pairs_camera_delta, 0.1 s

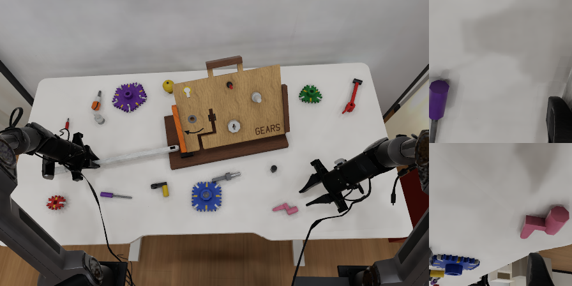R 256 146 804, -58 53 62, 39 85 -37, 30. L -371 63 907, 33 34 88, -18 -89 41, 14. Camera 873, -6 -41 -91

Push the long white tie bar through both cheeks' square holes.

R: position x=+6 y=+11 z=+2 rotation rx=-2.1 ry=+1.3 rz=+0.0 grip=-1 | L: grip=-14
